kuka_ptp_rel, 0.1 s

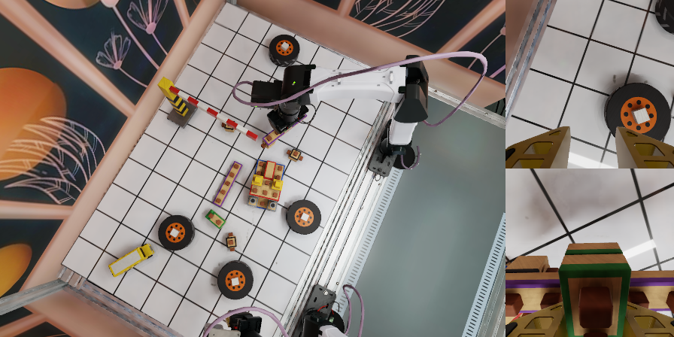R joints 19 112 97 -75 0 44, 347 -183 118, -2 -1 -100, -42 -91 2, 31. L joints 18 55 51 -52 1 1, 238 382 183, 54 17 -83, 30 -95 0, 27. Camera 302 123 924, 8 -16 -98, -89 -46 0

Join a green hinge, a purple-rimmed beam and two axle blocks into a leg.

R: PTP_REL {A1 -0.30, A2 -2.65, A3 -1.60, A4 -0.84, A5 0.06, A6 -7.86}
R: GRIP(18.6)
L: GRIP(27.6)
